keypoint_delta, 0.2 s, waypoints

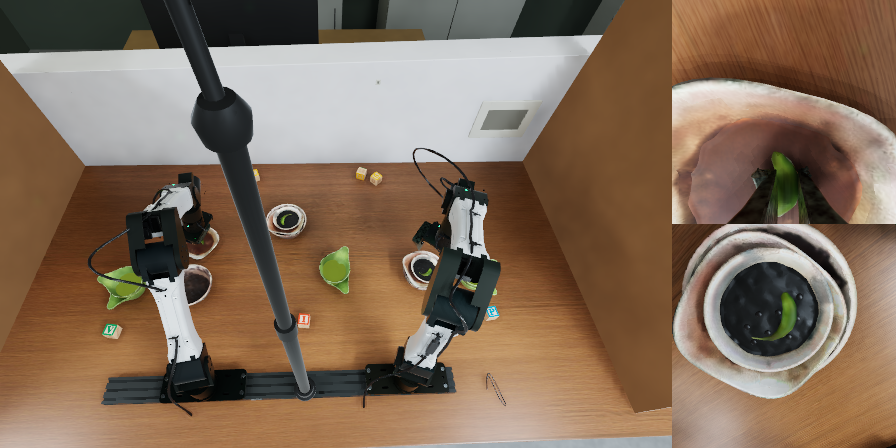R 287 851 466, 0 100 0, 80 0 -61, 100. L -411 979 594, -16 99 5, 30 -1 95, 10. Camera 995, 2 83 56, 100 -2 0

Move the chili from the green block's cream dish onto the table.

R500500500497500503504500498 L509447490502499500507500520
